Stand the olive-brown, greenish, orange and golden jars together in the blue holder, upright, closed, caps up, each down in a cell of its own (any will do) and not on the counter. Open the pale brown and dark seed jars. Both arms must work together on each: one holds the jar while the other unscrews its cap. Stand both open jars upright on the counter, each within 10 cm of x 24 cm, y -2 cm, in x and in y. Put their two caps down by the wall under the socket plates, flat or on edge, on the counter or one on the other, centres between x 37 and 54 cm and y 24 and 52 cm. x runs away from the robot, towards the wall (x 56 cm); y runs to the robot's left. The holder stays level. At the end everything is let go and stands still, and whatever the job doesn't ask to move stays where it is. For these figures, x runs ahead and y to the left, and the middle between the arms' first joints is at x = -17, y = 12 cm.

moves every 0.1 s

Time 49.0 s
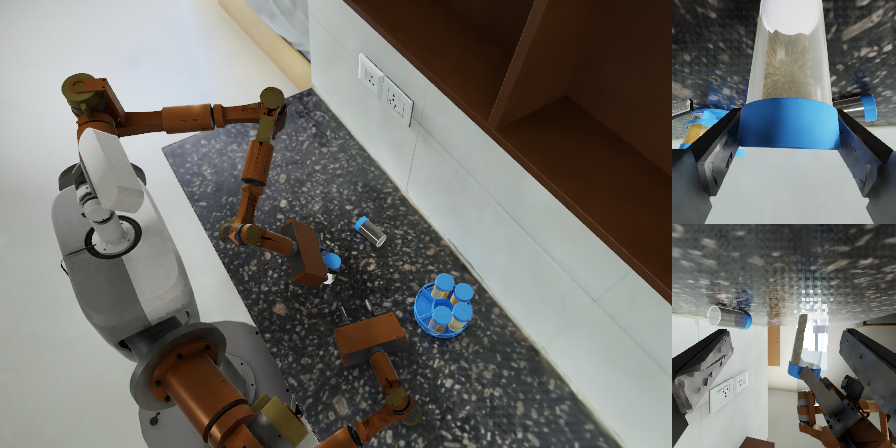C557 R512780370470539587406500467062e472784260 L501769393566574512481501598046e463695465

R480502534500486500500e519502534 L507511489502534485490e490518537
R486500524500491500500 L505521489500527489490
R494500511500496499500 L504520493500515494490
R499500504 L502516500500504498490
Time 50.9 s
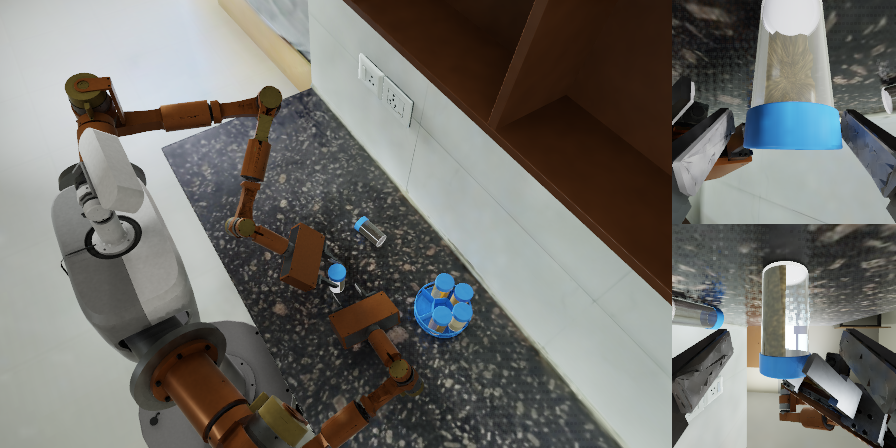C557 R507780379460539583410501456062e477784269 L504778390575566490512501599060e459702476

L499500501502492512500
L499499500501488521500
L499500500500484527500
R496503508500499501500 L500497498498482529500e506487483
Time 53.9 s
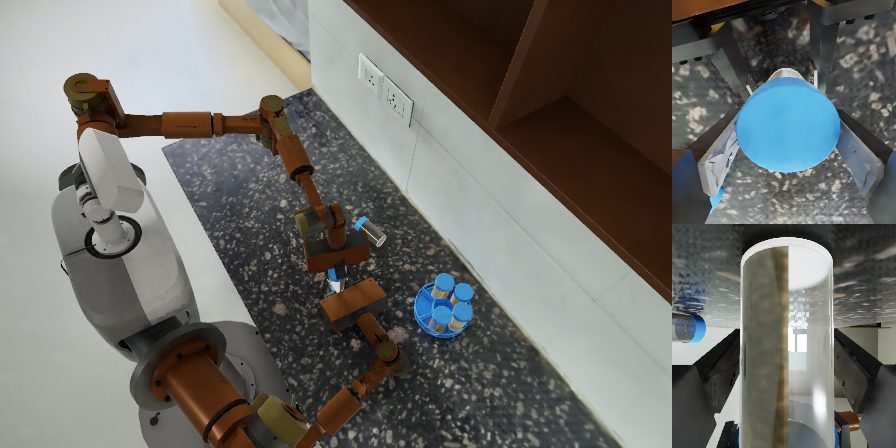C557 R501786391459539583410501455043e478784272 L502776390500600502406501467046e462701463

Re505500495 L500496500500455500490
Re506500494 L500493500500455500490e498510500
L500486500500465500490e499505500
L499481499500474500490
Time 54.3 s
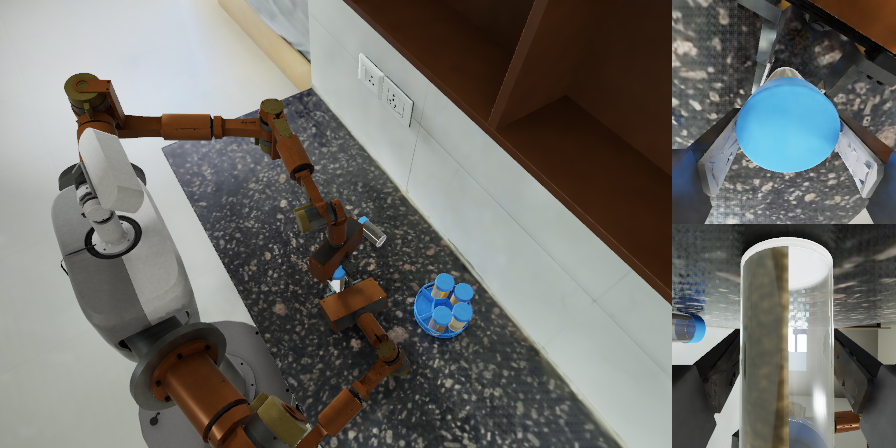C557 R501786391459539583410501455043e479784271 L502773389499600501441500419046e462703463

L500487500500487500490
L500496500
hold
hold
hold
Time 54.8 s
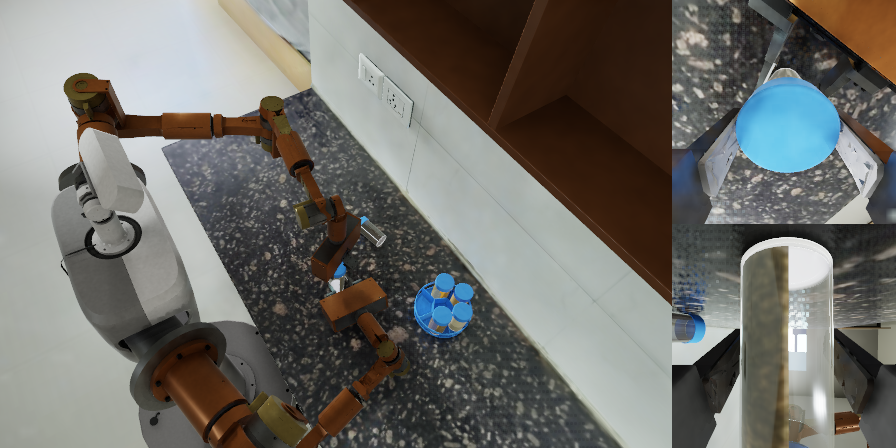C557 R501786391459539583410501455043e479784271 L502770389500600501446501416046e462701464

R500500500500500500521 L500495510
R500500500500500500521 L501489520500499499490
R500500500500500500516 L501486537
L500485550
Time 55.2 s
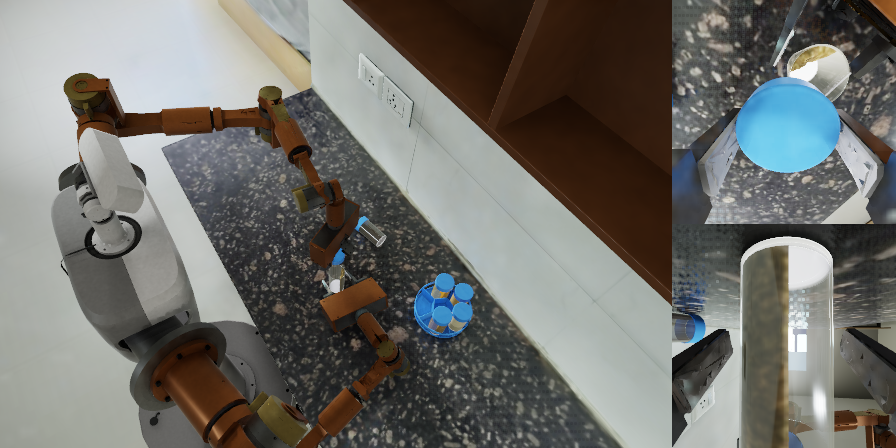C557 R501786391459539583410501455063e479784271 L501765400500600501446500416046e460700473

L501491560
L501499563
R504495493 L501505565e476517547
R507490486 L500508565e473520544
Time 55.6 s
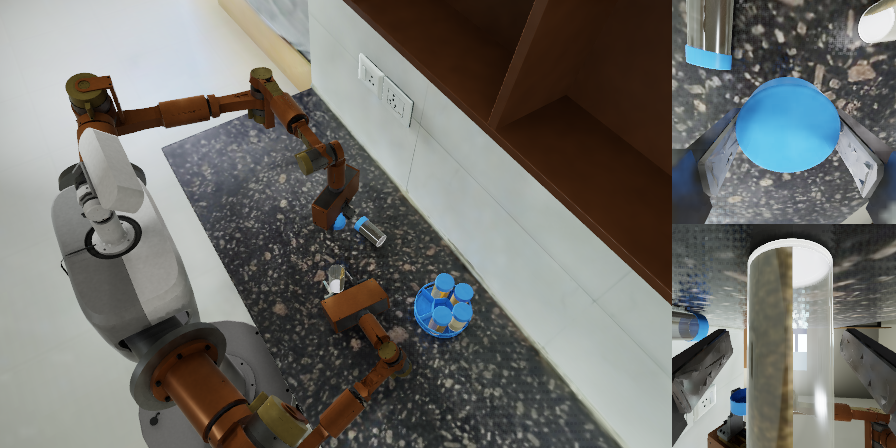C557 R502785391459539583410501456063e480784271 L502764423500600501446501416046e454702491

R516483479500501500500 L499510564
R524478475500502500500 L500508564
R539484491500506500500 L500508565
R549491508500509500500 L500509565e470512533
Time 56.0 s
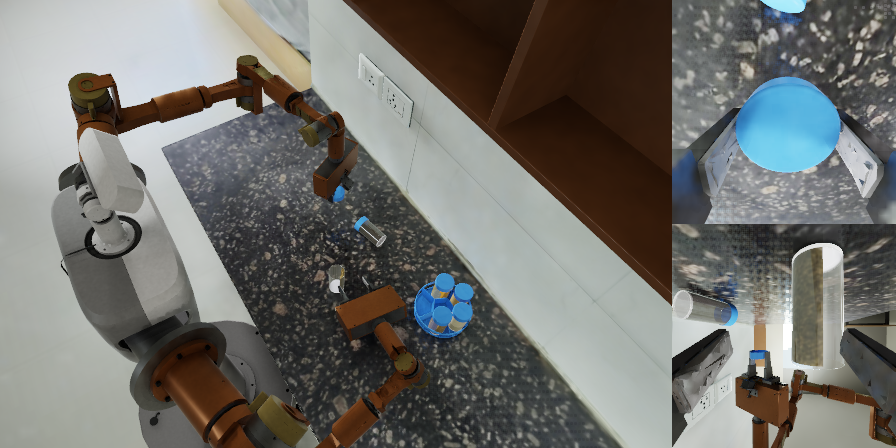C557 R515778384464539585408500461063e486783268 L502768453500600500446500416046e441705509

R546499519501509499500 L500511564e470514529
R539505523500508499500 L499514563
R527506520500506500500 L499522560
R518505515500504500500e501499518 L499531556
